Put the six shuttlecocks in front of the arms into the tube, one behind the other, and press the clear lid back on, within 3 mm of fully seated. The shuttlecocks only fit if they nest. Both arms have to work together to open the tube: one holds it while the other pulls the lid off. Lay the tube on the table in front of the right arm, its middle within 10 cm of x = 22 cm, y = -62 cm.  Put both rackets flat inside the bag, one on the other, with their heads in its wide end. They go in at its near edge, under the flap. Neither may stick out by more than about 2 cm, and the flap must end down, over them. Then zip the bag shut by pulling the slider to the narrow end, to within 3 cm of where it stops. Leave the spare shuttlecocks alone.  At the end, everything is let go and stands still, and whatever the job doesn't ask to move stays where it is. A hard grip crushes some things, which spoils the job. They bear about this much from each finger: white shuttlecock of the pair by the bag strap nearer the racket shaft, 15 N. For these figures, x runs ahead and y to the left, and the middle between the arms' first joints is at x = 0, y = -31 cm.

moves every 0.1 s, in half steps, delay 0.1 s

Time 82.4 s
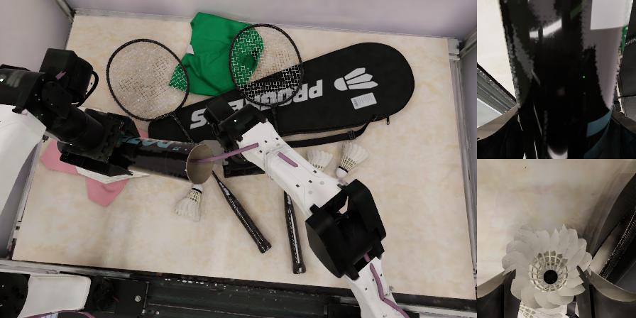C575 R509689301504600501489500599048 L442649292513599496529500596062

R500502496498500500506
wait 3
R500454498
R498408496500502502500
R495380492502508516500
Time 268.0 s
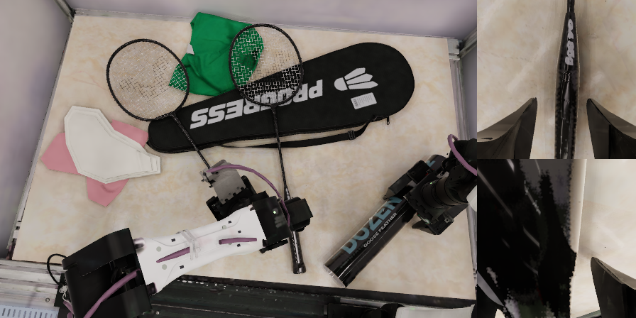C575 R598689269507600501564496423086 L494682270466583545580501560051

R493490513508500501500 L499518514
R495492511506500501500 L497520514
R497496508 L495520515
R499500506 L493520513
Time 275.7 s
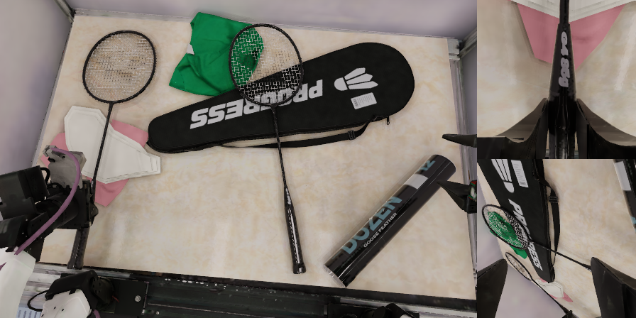C575 R597639288493583556509556418086 L407678270502591541600499496026

L449470571530548495490
L431470575528548495490
L444474566528538497490
L450484563526542497490
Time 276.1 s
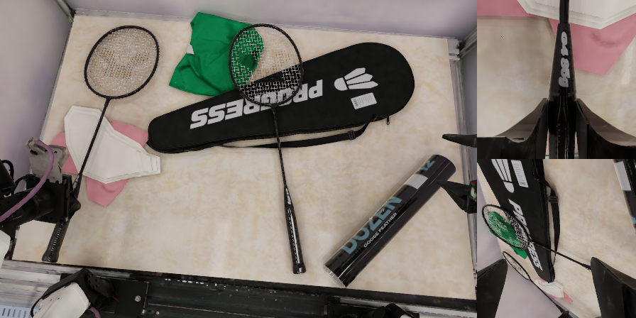C575 R597639288493583556509556418086 L397678274510591541598497483026

L452494561524542498490
L444498564524540496490
L457512557522530498490
L483518550522524500490
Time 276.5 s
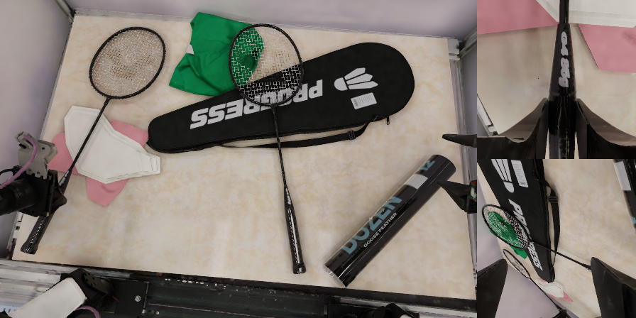C575 R597639288493583556509556418086 L388680278517590539595495470026

L498520544522518500490
L500522540520514500490
L503524534518510498490
L505520532518510496490
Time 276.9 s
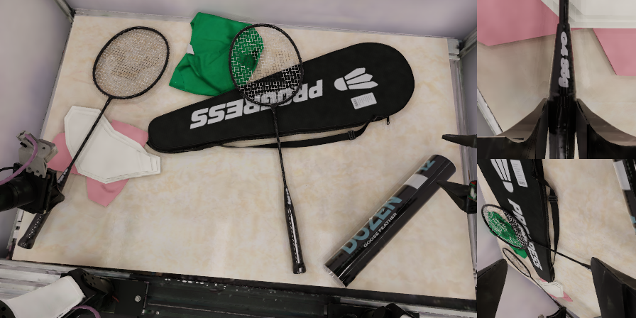C575 R597639288493583555509556418086 L386683280518590540594497465026

L507516529516508496490
L507516527516508496490
L509518527516508496490
L509520525516506496490
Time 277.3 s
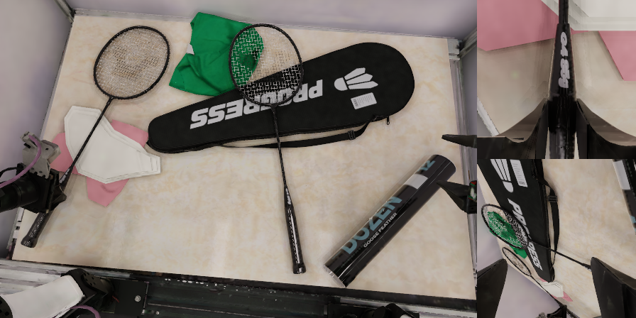C575 R597639288493583555509556418086 L385686280518590540593497465026

L511516525516506496490
L509508525516506496490
L509504525516506496490
L509500525516506496490
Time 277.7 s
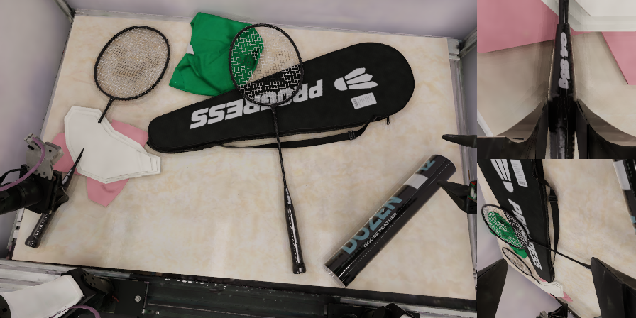C575 R597639288493583555509556418086 L385688280518590540593498464026

L511500525514506497490
L511500525514506495490
L509498525514506495490
L508498521514506495490
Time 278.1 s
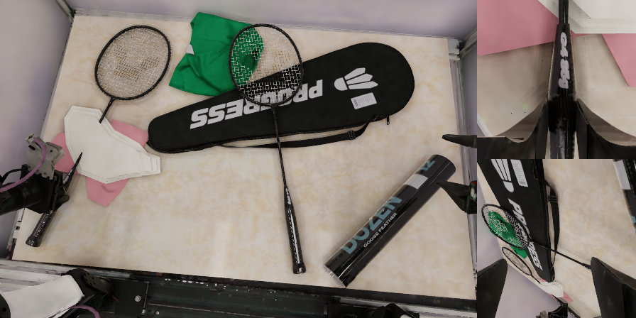C575 R597639288493583556509556418086 L386689281518589541593498464026

L506494518512504497490
L503496512508502497490
L501496506
hold
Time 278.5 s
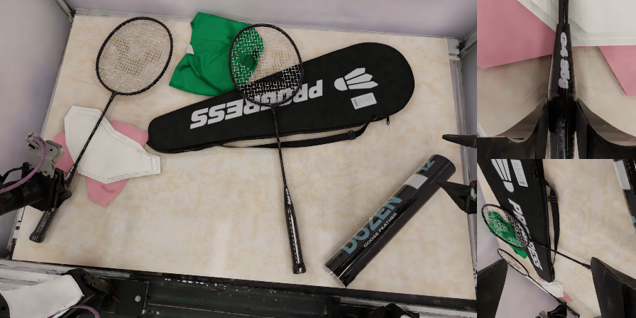C575 R597639288493583556509556418086 L387689283521587545592498462026

hold
hold
L500498498498500502536
L500498498498500502536
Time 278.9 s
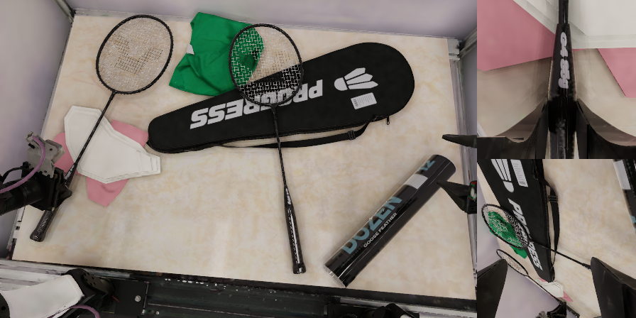C575 R597639288493583556509556418086 L387689283521586546592498462026

L498498498498500502533
L498500498
hold
hold
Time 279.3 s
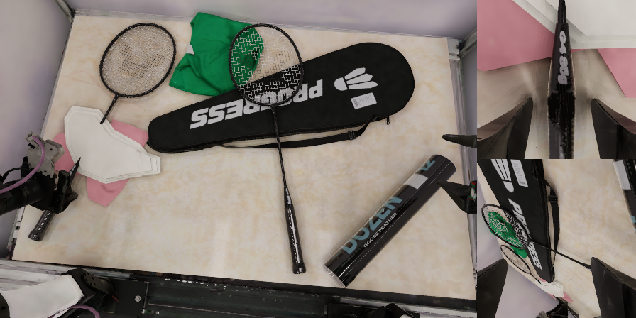C575 R597639288493583556509556418086 L387689284521586546592498461060

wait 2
L498500498
L493456487
L489412475
L517386472500496502500
L551380471500492502500
L589426467496490496500
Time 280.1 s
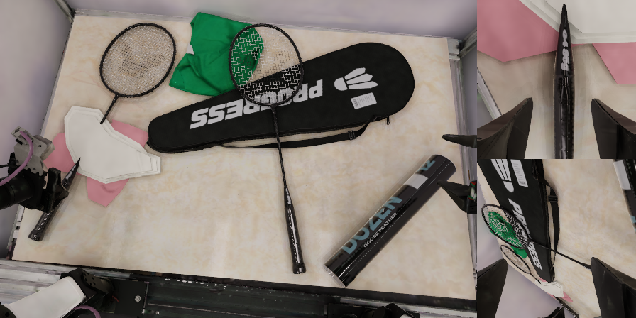C575 R597639288493583556509556418086 L386677284518585549592503461060

L607466469489486491500
L602494476487480489500
L570514473483478490500
L562510478485474491500
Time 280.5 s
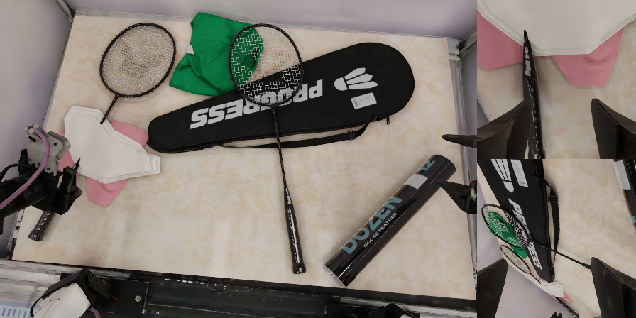C575 R597639288493583556509556418086 L402667282519584551591504459060

L563504484489472495500
L577502484492472497500
L559500490494476499500
L552500493496472498500
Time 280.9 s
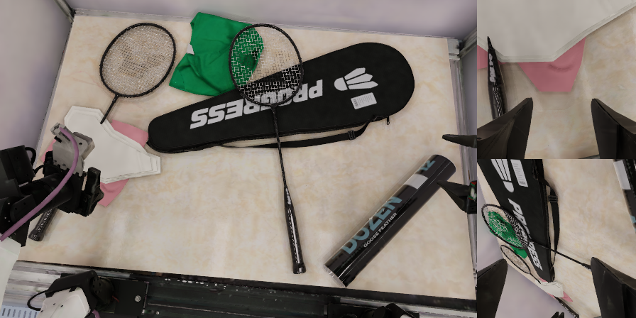C575 R597639288493583556509556418086 L415667281519585548592501462060

L552502497496470500500
L568500499498470500500
L553498503500474500500
L547496505502468502500
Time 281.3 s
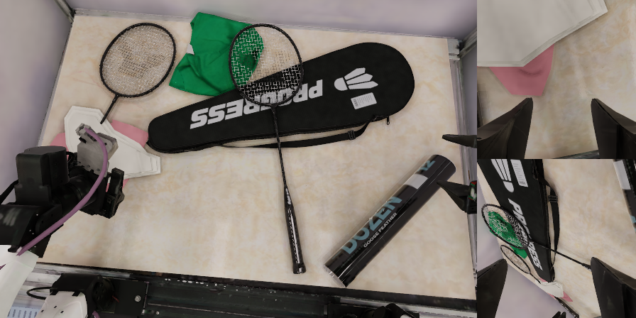C575 R597639288493583556509556418086 L427666279517587547593501464060

L549494509504466502500
L567490511504470504500
L552490515506474501500
L549486523508468501500
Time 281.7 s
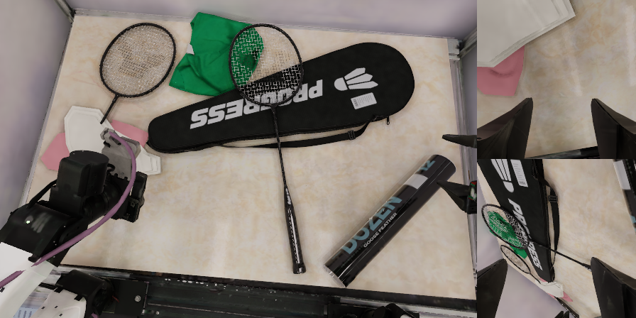C575 R597639288493583556509556418086 L438667276515588546595501468060

L555484523510468501500
L574482521510468501500
L560486520508474499500
L554488521510470499500
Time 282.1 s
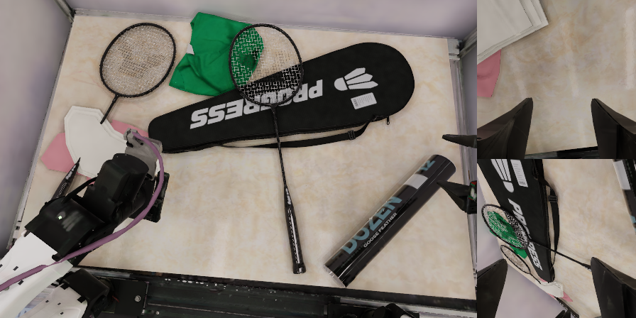C575 R597639288493583556509556418086 L449666276511588546596502473060

L556488516510470501500
L574488515510470501500
L560490512508476501500
L551494511508472503500
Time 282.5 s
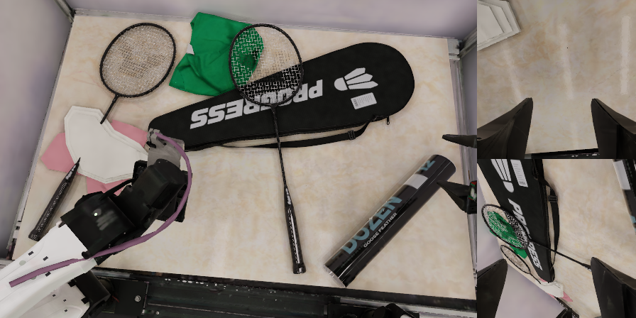C575 R597639288493583556509556418086 L460665276509587548597502478060

L553496507508472503500
L571496505509472505500
L555498505506476503500
L549498505507474505500
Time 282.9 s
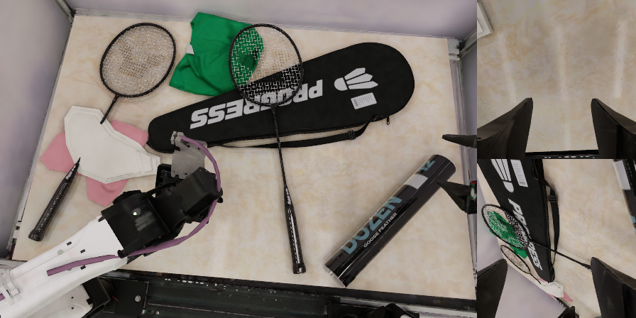C575 R597639288493583556509556418086 L472665274507587549599502483060

L549498503509474505500
L566498499509474505500
L552502499509480505500
L548506499509478507500
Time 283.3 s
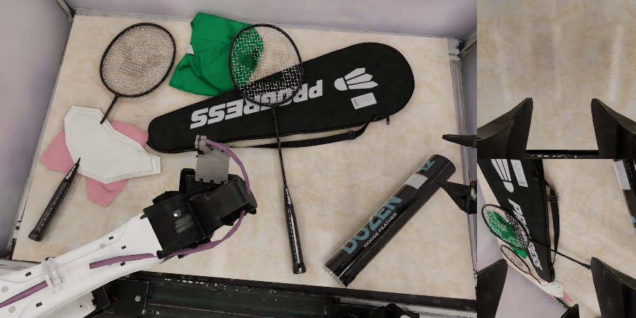C575 R597639288493583556509556418086 L483665272504587550599502489060

L548504501509476507500
L566504499509476507500
L548506499509480507500
L544508496509480507500
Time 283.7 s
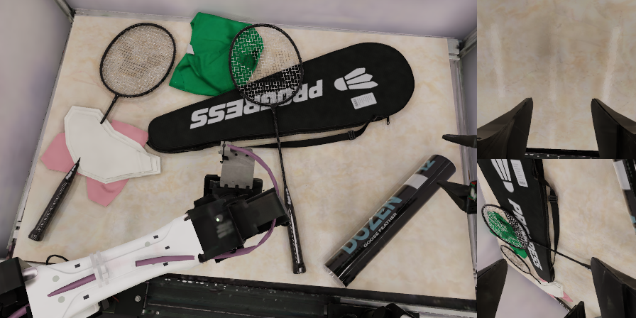C575 R597639288493583556509556418086 L495666270501587550600502494060

L544508498509478509500
L562506496511478509500
L548508497511482509500
L540512496509482509500
